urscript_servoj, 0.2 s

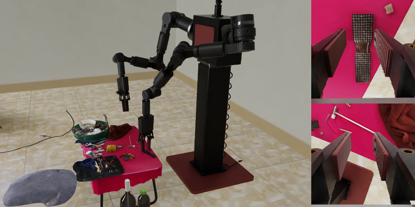R joints -78 93 119 -95 29 104 -11, 455 -237 196, 1 35 -94, 24 -91 -34, 29. L joints -2 114 -125 43 34 40 0, 407 41 29, 1 -4 -100, -93 -36 1, 37. Camera 941 1677 956, -32 -88 -34, -94 34 0
servoj([-1.3676, 1.6275, 2.0777, -1.6637, 0.5148, 1.8213, -0.1873]) # right
rq_move(167) # right
servoj([-0.0390, 1.9877, -2.1766, 0.7439, 0.5912, 0.6954, -0.0074]) # left
rq_move(145) # left

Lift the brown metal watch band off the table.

servoj([-1.3424, 1.6726, 2.0411, -1.5399, 0.5413, 1.7132, -0.2499]) # right
rq_move(168) # right
servoj([-0.0405, 1.9556, -2.2468, 0.7934, 0.7155, 0.6809, -0.0799]) # left
rq_move(139) # left
